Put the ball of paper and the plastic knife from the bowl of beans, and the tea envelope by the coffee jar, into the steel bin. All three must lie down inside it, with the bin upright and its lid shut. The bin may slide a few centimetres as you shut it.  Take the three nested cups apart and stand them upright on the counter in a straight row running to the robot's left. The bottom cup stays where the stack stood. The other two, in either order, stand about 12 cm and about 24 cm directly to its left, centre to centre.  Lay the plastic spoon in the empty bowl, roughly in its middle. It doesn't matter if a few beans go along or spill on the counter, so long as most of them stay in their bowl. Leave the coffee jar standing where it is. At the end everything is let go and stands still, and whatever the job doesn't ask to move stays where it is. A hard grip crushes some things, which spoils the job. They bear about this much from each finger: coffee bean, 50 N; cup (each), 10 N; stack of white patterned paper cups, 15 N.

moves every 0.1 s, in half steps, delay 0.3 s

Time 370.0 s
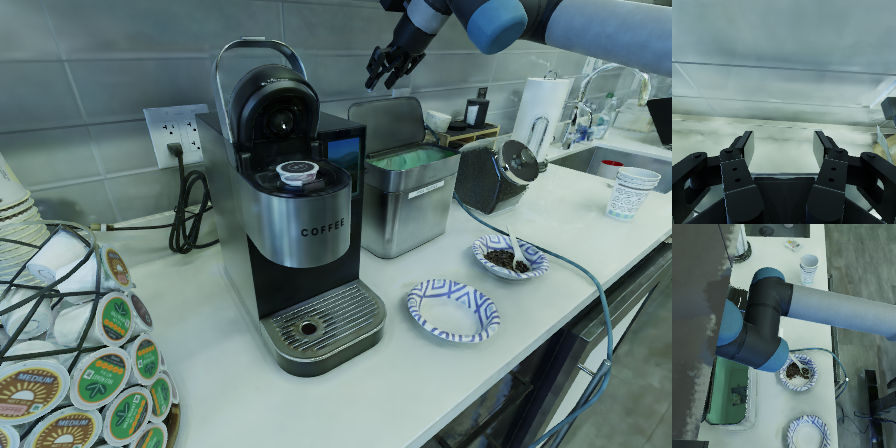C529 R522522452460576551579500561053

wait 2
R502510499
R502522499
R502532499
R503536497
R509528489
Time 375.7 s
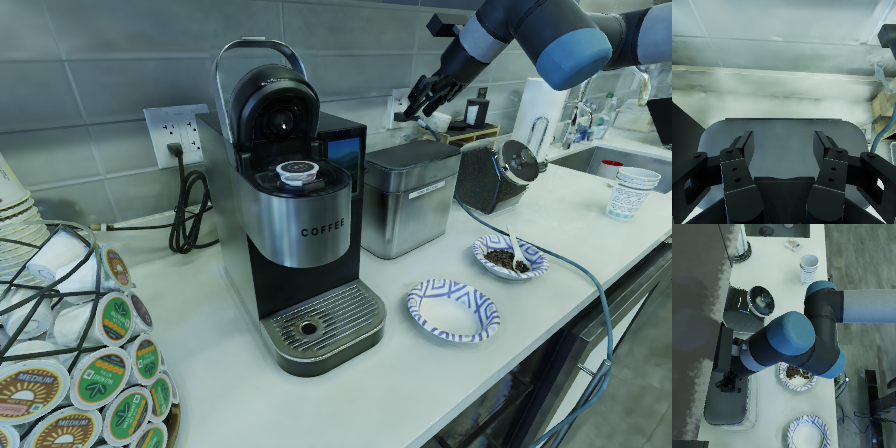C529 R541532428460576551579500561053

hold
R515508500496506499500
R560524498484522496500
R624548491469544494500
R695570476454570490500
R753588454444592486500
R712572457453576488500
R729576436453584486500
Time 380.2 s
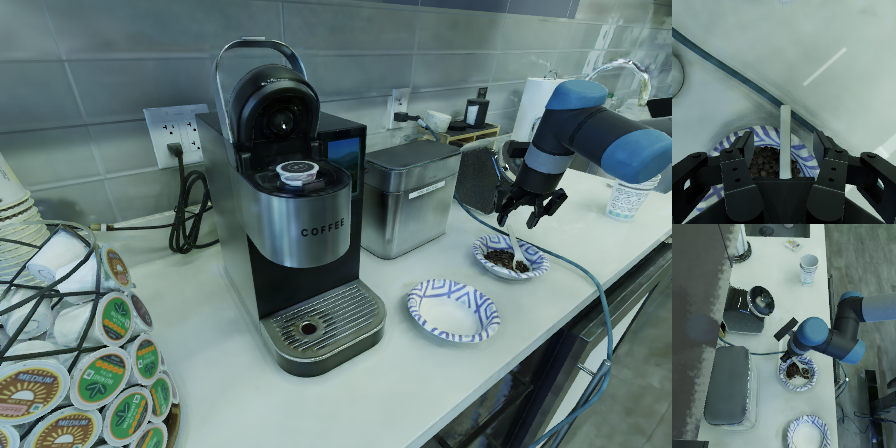C529 R601590411504596526599499487053

R508518529
R510526530500500500487
R509526525
R508532521
R507538517
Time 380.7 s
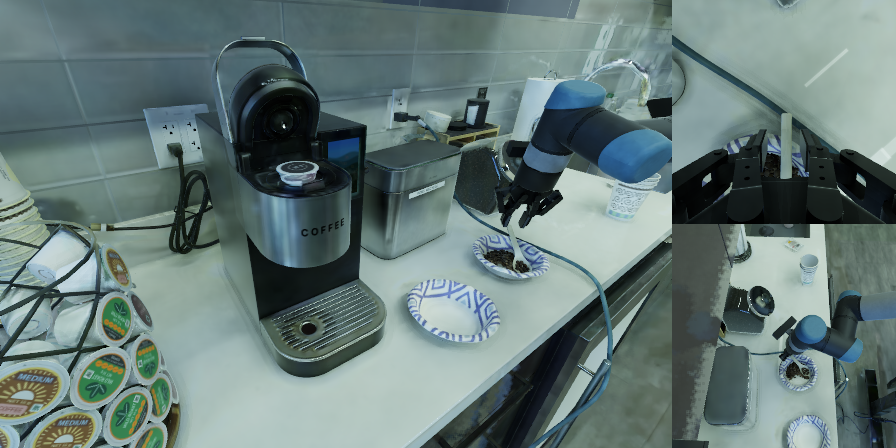C529 R601590414504596526599500487030

R505534511
R504530507
R505524505
R505518503
R504514501
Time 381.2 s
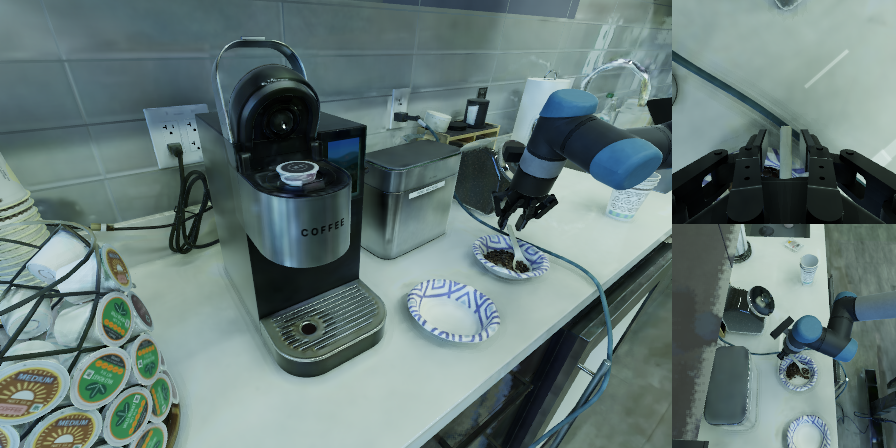C529 R602594416504596526599500487030

R506512498498500501470
R506510498498500501470
R506510498498500501470
R504508499
R502504499499500498480
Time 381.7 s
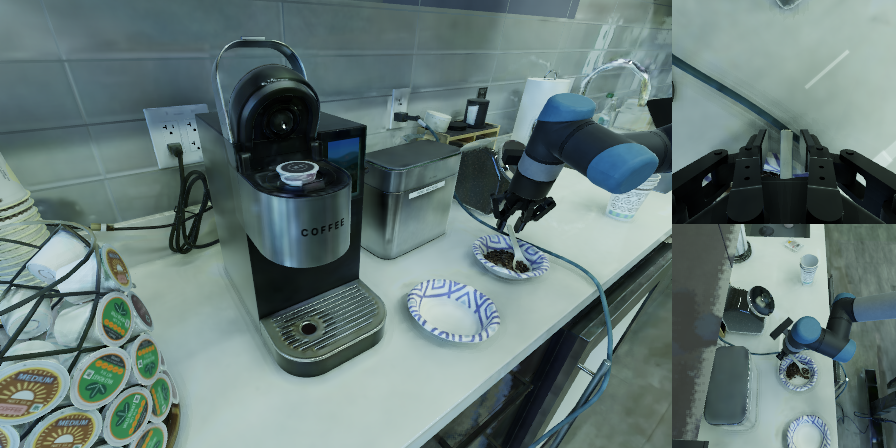C529 R602596417503596527599500487030

R500502500499500498490
R500502500499500498490
R499502498499500498490
hold
hold
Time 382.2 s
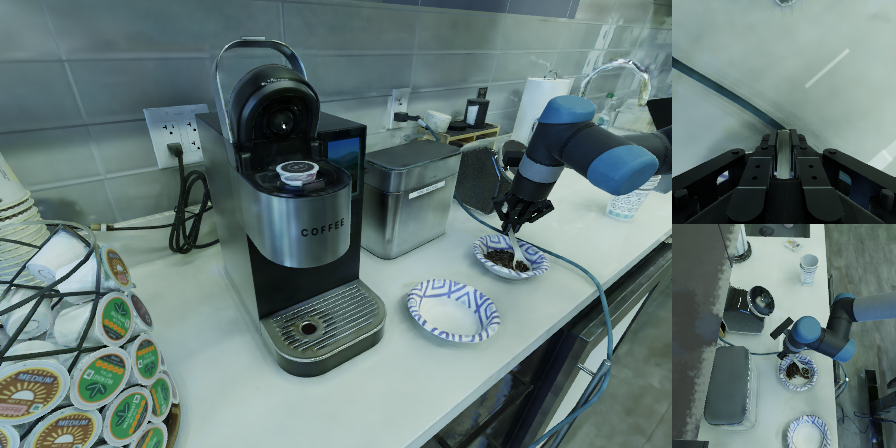C529 R602597417503596526599500487010

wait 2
R498488494510500499490
R497476490520500497490
R497476490520500497490
R497466488526500497490
R496458486530500496490
R495460489526500497490
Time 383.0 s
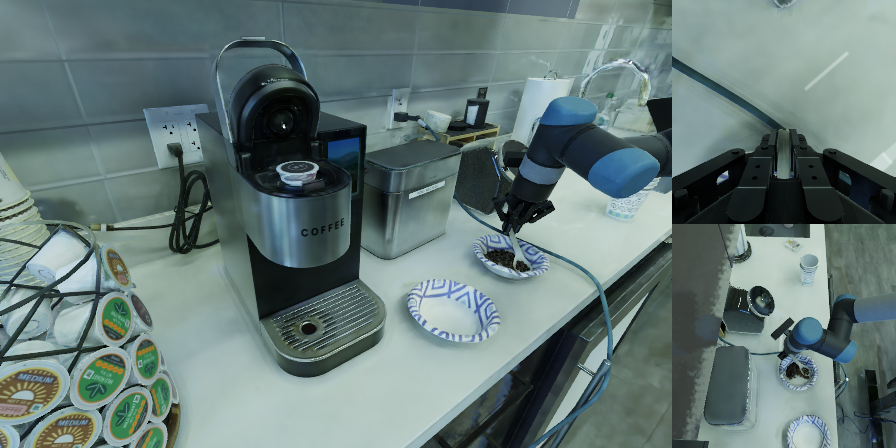C529 R603596417504596529599500487010

R494456487530500496490
R494452485532500495490
R494458487528500497490
R494454485532500495490
R495452483534500497490
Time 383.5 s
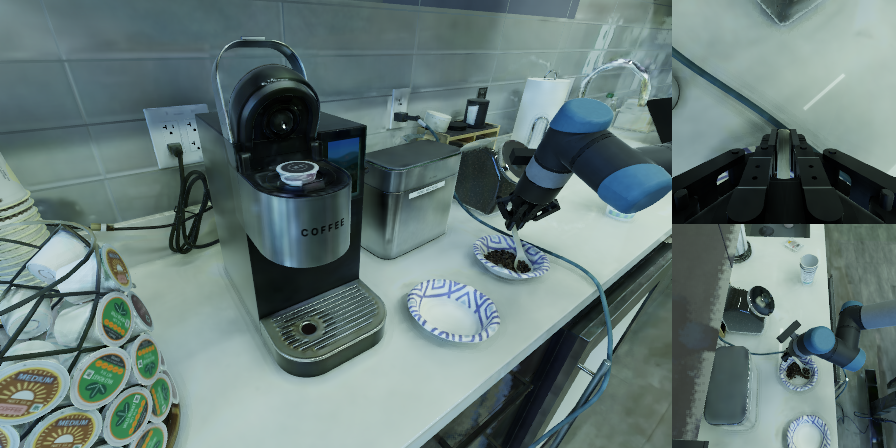C529 R603592415506591541599499487010

R494456487529500498490
R495454483531500498490
R495452481532500497490
R495458483528500497490
R495456481532500495490
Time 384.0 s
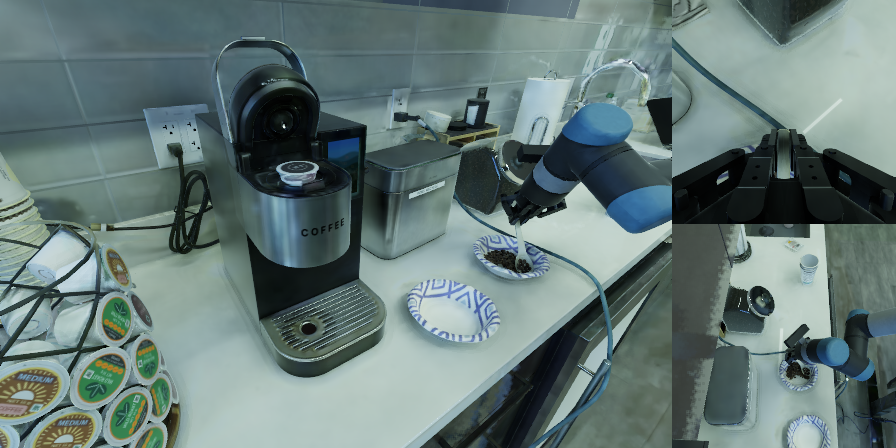C529 R602588413507583555599499487010

R494454479534500495490
R493460481528500497490
R494458477532500497490
R493458475532500497490
R494464479528500497490
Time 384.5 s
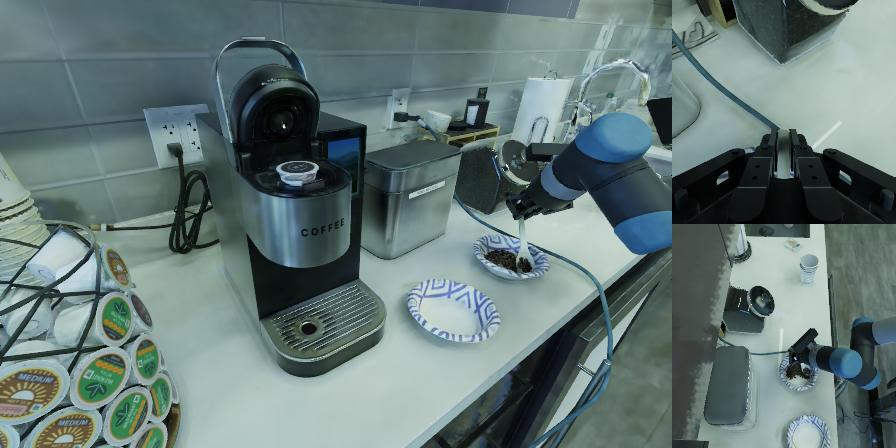C529 R602583410509574567599499487010

R493464475530500496490
R493464473532500495490
R494470477528500497490
R494464477528500497490
R494460479528500497490
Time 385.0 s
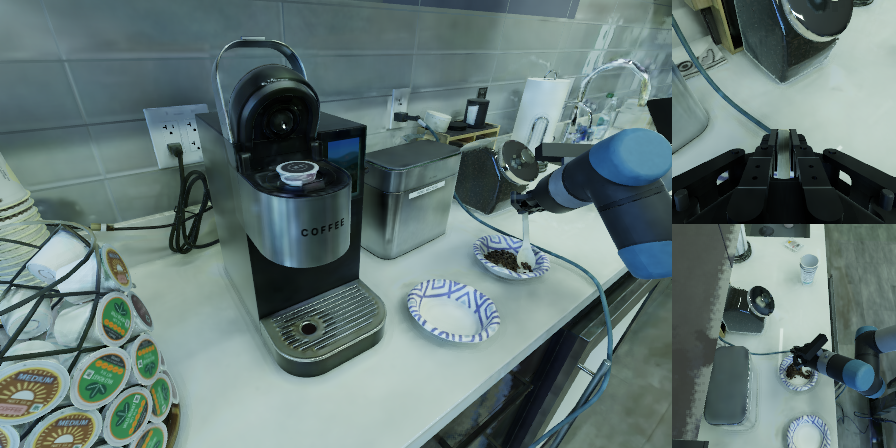C529 R602578407510563577599500487010

R496466485522500498490
R496462493516500498490
R498460501510500499490
R497466505
R498460509
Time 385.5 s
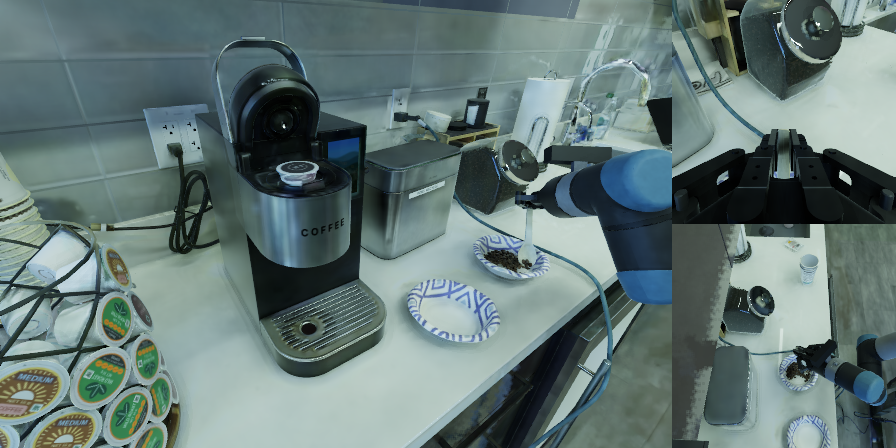C529 R601573404511551585599500487010

R497454513
R499458511
R500454515
R500450515
R499456513
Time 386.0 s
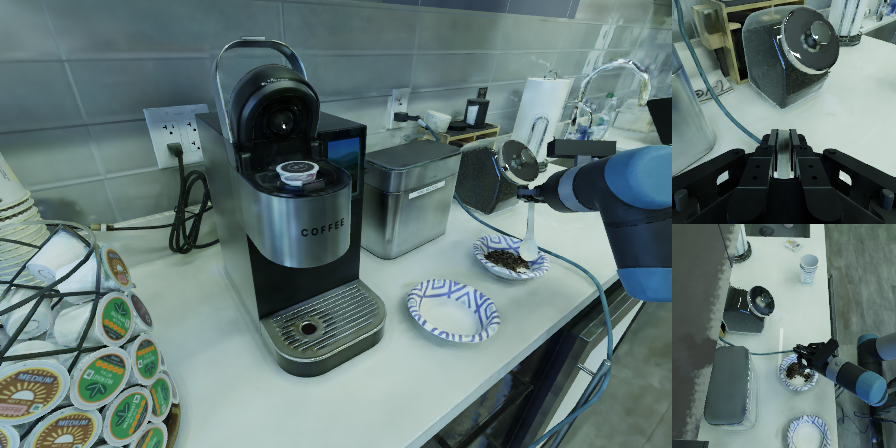C529 R601569405512549586599499487010

R499464511
R498472507
R497478505
R497484503
R498490501
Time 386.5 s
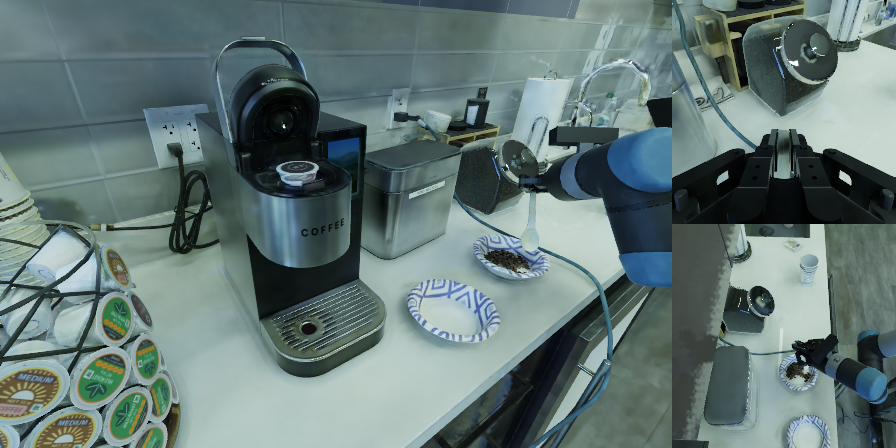C529 R602565406512549586599499487010

R498496501
hold
hold
hold
R499504498
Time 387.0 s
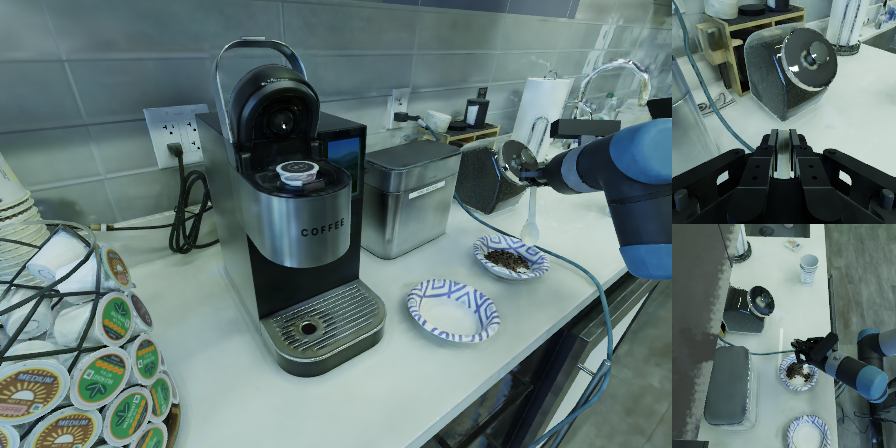C529 R601562407511548587599500487010

R499504498
R499504498
R501504498
R502504499
R502504499
R502504499
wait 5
R494502502498498501490
R480506501494496500490
R456514499487492499490
R431524498479486499490
R402532491471482502490
